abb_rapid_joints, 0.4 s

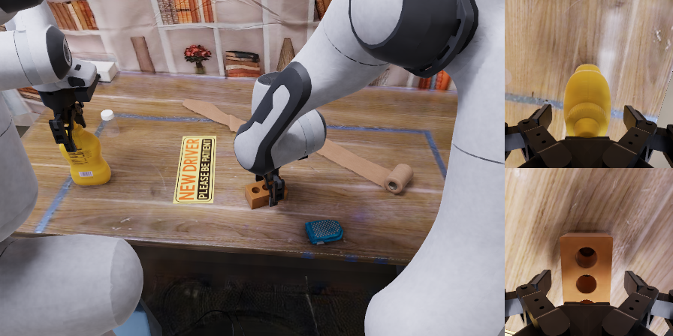R joints 15 24 10 -135 -11 158 55, 454 -23 30, 0 0 -100, -91 -41 0, 85. L joints 10 10 12 -132 -3 141 61, 488 446 148, 0 0 -100, -99 -14 0, 85. Camera -177 -2 731, 71 2 -70, 5 -100 3
T_ROB_R: MoveAbsJ [15.1,23.6,10.0,-134.8,-10.5,157.7,54.7], vmax, fine, tool0;
T_ROB_R: g_MoveTo 85.0;
T_ROB_L: MoveAbsJ [9.7,9.8,12.1,-131.7,-3.1,141.0,61.4], vmax, fine, tool0;
T_ROB_L: g_MoveTo 84.9;

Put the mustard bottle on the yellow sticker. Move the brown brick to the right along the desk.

T_ROB_R: MoveAbsJ [15.3,24.2,9.8,-134.5,-10.9,158.1,54.7], vmax, fine, tool0;
T_ROB_R: g_MoveTo 41.5;
T_ROB_L: MoveAbsJ [9.8,10.5,12.0,-131.9,-3.4,141.9,61.9], vmax, fine, tool0;
T_ROB_L: g_MoveTo 40.7;
